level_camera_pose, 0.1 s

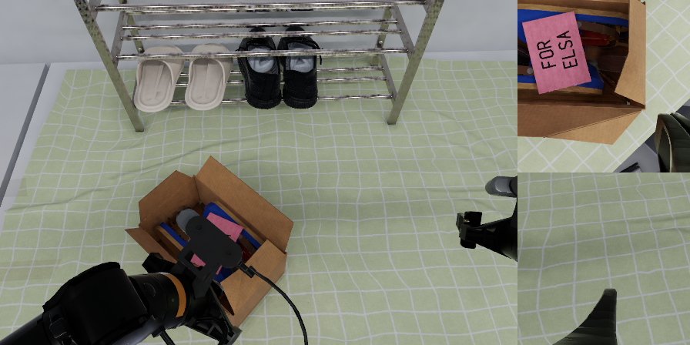R 366 567 272, 7 76 65, 100 -1 -10, 80. L -61 537 154, 29 90 33, 76 -1 -65, 0. Camera 777, 0 84 54, 100 0 0
R592642318507576565600499490080 L485634288529590533576499435000

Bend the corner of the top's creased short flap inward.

R592642318507576565600499491080 L486635289528591531572501431040
